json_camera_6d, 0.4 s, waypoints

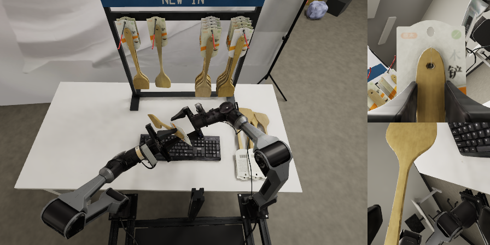R -18 25 884, -89 32 33, 45 78 44, 99. L -27 45 724, 89 -45 -9, 45 82 36, 27. Camera 1016, 0 -51 -86
{"right": {"position": [-0.018, 0.025, 0.884], "rotation": [0.115, -0.536, 0.836, 0.446, 0.780, 0.439], "gripper": 0.099}, "left": {"position": [-0.027, 0.045, 0.724], "rotation": [0.090, 0.355, -0.931, 0.454, 0.817, 0.355], "gripper": 0.027}}

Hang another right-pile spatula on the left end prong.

{"right": {"position": [0.109, 0.069, 0.895], "rotation": [0.186, -0.771, 0.610, 0.744, 0.516, 0.425], "gripper": 0.100}, "left": {"position": [-0.059, -0.056, 0.732], "rotation": [0.113, 0.141, -0.984, 0.806, 0.566, 0.174], "gripper": 0.000}}
